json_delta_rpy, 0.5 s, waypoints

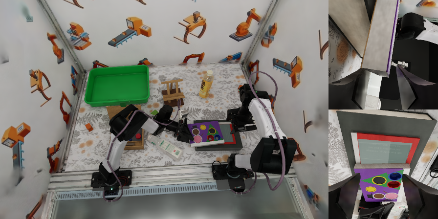R 196 -315 125, 1 -8 -100, -100 -5 -1, 70. L 164 -110 58, -36 -91 -18, -4 -17 98, 45. Camera -193 27 950, 52 -1 -85, -5 -100 -2

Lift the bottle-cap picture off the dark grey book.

{"right": {"position": {"x": 1.0, "y": -4.6, "z": 6.7}, "rotation": {"roll": 0.0, "pitch": -0.3, "yaw": 0.9}}, "left": {"position": {"x": 1.8, "y": -3.2, "z": 1.8}, "rotation": {"roll": -0.5, "pitch": -0.5, "yaw": 0.4}, "grip": 0.48}}
